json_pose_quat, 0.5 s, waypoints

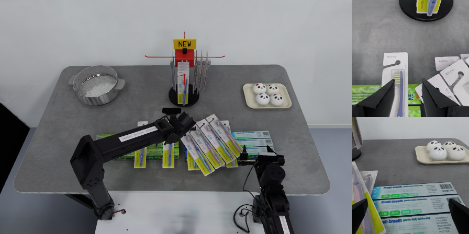R 239 -304 112, 97 -2 -26, -2 -100 -3, 92. L 326 38 135, 66 2 -75, 2 -100 -1, 30. Camera -153 3 918, 56 3 -83, 2 -100 -2
{"right": {"position": [0.239, -0.304, 0.112], "rotation": [0.004, -0.793, 0.018, -0.610], "gripper": 0.092}, "left": {"position": [0.326, 0.038, 0.135], "rotation": [0.008, -0.937, -0.006, -0.350], "gripper": 0.030}}

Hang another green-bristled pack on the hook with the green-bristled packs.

{"left": {"position": [0.293, 0.052, 0.120], "rotation": [0.009, -0.977, -0.017, -0.212]}}
